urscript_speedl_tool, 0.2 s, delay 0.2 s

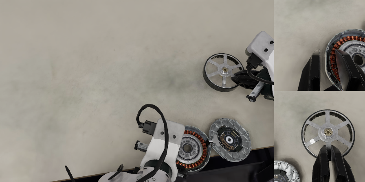R 207 620 325, -61 63 47, 62 2 78, 7. L 62 653 204, 24 64 73, 95 0 -31, 21. Camera 692, 0 90 43, 100 0 0

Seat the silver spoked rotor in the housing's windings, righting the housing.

speedl(in_tool([-0.004, -0.125, -0.025, 0.28, -0.02, -0.16]), a=5) # right
rq_move(255) # right
speedl(in_tool([0.000, 0.000, 0.000, 0.00, 0.00, 0.00]), a=5) # left
rq_move(188) # left
